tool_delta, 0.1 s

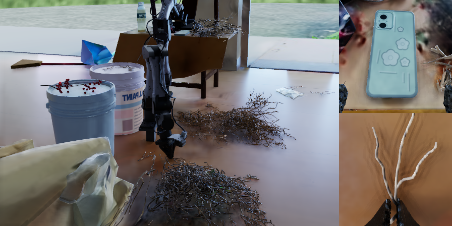R -4 805 1788, 22 97 -11, -50 1 -86, 9. L 58 319 2781, 30 67 68, 93 -5 -36, 93. Camera 820, 0 32 95, 100 1 0

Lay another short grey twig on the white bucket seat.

R510501459499500500495 L500500500500500500501
